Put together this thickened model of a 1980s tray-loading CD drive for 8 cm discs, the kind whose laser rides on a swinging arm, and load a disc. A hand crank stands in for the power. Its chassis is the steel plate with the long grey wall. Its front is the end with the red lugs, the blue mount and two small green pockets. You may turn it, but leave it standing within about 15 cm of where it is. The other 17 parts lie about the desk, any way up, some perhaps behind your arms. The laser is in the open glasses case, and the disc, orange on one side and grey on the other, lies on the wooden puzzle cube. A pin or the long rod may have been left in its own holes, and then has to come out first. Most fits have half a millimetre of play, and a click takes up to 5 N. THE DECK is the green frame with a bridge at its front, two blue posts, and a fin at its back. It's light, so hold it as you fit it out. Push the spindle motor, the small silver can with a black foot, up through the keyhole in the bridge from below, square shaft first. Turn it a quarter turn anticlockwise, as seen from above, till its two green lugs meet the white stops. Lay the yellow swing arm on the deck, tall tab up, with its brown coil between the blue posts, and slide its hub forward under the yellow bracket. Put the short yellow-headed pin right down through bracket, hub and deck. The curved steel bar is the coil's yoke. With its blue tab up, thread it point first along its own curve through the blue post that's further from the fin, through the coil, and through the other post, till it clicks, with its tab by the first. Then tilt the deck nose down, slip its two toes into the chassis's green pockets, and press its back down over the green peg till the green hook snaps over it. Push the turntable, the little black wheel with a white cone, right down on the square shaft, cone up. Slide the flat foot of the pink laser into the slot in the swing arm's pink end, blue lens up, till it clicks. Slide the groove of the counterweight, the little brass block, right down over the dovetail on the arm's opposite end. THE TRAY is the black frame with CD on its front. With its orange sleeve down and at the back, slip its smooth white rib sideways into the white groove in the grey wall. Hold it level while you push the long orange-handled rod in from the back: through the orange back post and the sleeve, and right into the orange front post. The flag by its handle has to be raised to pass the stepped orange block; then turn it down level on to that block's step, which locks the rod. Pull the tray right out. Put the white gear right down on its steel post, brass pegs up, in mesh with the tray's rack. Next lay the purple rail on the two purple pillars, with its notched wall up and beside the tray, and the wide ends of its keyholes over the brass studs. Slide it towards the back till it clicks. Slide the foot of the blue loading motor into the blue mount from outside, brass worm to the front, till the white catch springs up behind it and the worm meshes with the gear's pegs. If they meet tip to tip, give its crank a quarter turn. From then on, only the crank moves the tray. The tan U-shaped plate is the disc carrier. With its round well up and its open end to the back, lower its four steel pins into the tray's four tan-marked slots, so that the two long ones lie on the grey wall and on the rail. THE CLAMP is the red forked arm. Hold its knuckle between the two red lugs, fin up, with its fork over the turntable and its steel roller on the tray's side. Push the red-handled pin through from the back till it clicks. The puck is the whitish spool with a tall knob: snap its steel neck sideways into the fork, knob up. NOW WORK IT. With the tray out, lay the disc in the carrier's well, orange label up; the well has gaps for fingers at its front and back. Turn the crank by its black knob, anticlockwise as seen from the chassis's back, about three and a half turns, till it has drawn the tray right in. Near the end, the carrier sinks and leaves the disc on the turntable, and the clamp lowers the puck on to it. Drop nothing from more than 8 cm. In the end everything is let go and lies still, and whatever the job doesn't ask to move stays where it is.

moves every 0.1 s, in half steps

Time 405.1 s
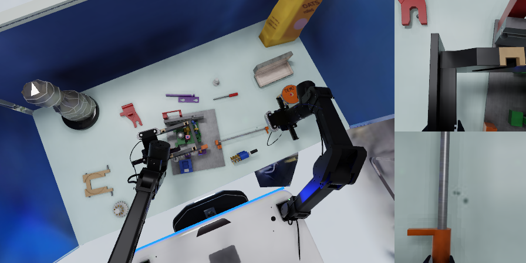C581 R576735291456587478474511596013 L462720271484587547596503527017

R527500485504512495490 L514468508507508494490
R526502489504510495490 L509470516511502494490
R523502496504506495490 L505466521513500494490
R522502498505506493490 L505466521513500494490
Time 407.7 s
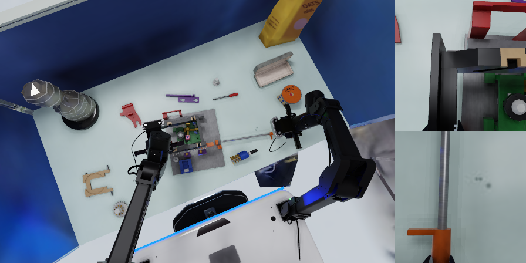C581 R580735286454588484484510598013 L467717278493587548598498519017

L515530512487508499490
L507524505492506499490
L504522501
L502520501
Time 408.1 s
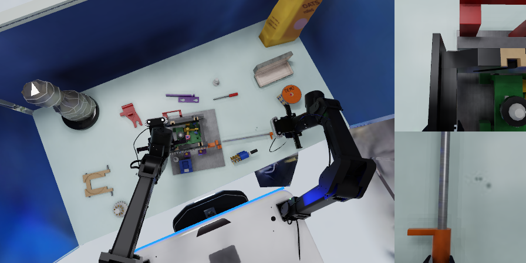C581 R580735286454588484484510598013 L468720280495589545599498516017

L502524501
L502524501
L502522501
L502522501
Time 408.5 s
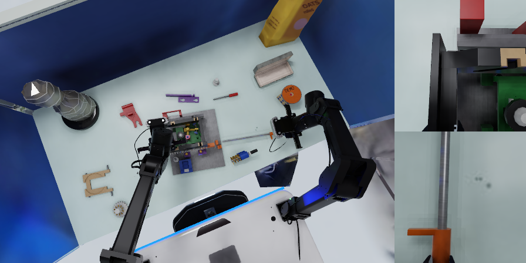C581 R580735286454588484484510598013 L468723280495589545599498516017

L502524501
L500518500
L501512498
L503508499
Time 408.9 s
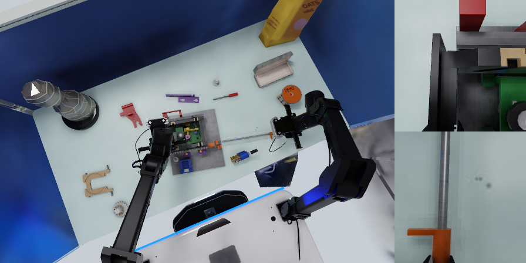C581 R580735286454588484484510598013 L468725280495589545599498516017

L503508499
L501506498
L501506498
L501506498
L501504498
hold
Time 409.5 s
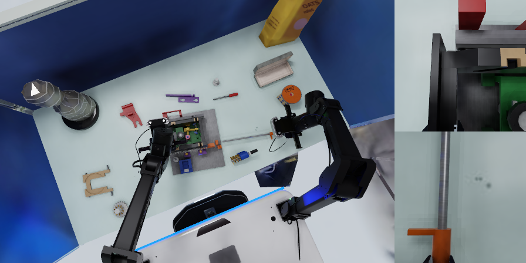C581 R580735286454588484484510598013 L469726280495589544599498516017

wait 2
L499506502501500503490
L501512503505500504490
L498516506509500505490
L500506506507500503490
L500498504505500504490
